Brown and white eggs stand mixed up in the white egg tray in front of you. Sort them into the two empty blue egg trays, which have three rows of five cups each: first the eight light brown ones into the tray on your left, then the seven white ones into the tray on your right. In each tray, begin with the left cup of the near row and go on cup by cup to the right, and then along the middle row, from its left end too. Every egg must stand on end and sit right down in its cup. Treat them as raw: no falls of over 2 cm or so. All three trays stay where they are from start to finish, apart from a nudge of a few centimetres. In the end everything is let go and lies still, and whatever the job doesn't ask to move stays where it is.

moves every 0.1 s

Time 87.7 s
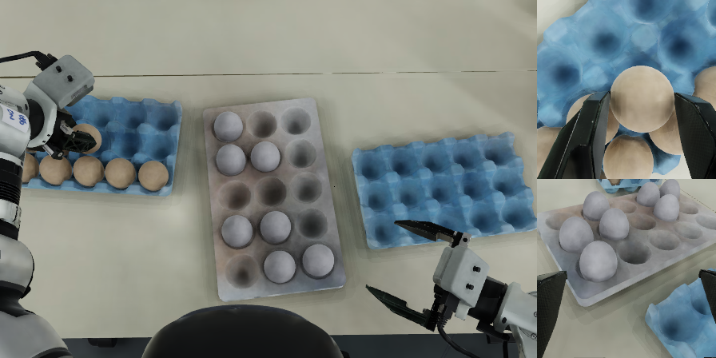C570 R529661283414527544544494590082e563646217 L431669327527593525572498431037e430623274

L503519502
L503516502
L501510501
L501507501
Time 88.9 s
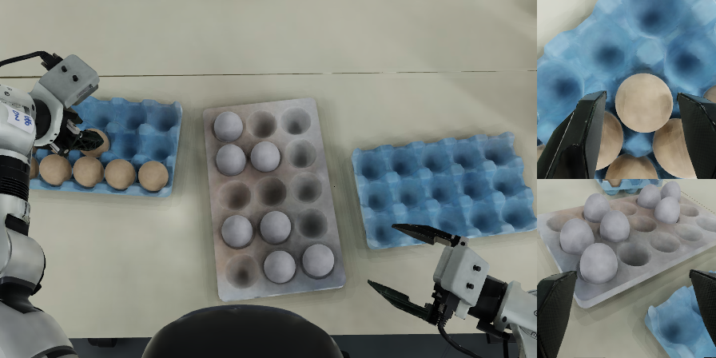C570 R529661283414527543543494590069e563646217 L432672329528592528573498431042e432625275

R482482498499484502478 L499477494504509495500
R474486498496481498500 L501477490509519490500
R468493497493482493500 L504480480515523482540
R467498496492484490500 L510482473517523476540
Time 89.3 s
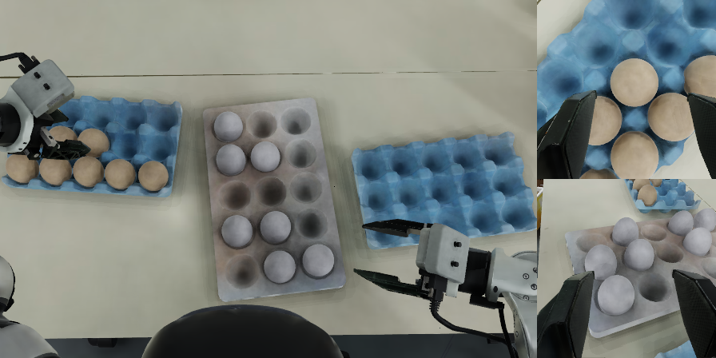C570 R520655283407530521520495598048e568644228 L429666323544585529560496420064e425624268

R468503495491487485500 L511484469517516476527
R468504496492490482500 L514483473517511477507
R469505496492492480500 L512485473516504481500
R469506496492493479500 L511485474515500482500
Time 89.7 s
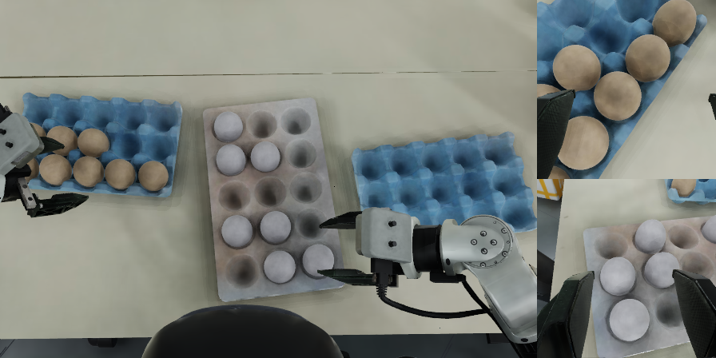C570 R508654283414550506506498600048e570638243 L430666310565568533551494414081e416625253

R471508495492493479500 L510483474514497483500
R472510495492494478500 L510483476515497482500
R481513493493498480500 L507483476515494484500
R490514493494502481500 L506483477514491486500
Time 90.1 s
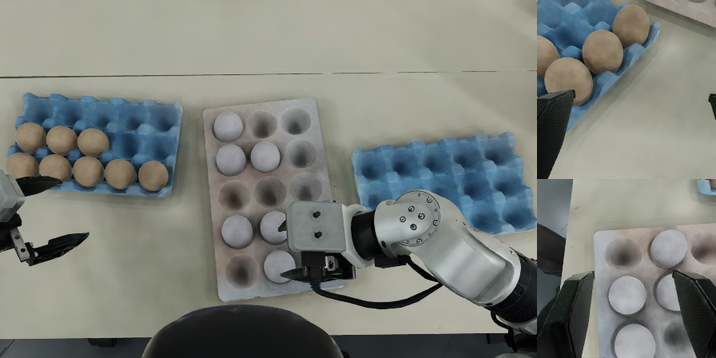C570 R498654282425566496497502600048e565634260 L431666299573554542553493416081e413621243

R500523495496508483500 L504483477512483491500
R503528499498510485500 L503485478510477494500
R504529503498512485500e482508513 L501490484504472499500
R502524508499513484500e481499518 L498493490500469502500
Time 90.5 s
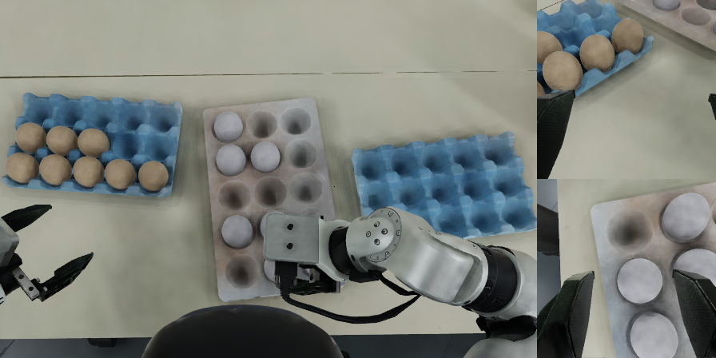C570 R497663281440580501510506599048e559636266 L433662290561546564573497432081e417606244

R501514506499509489500 L496499492497478503500
R502508501498504494500 L495503493497488501500
R502502501 L496505494497496500500
R501500503 L496505495497498501500
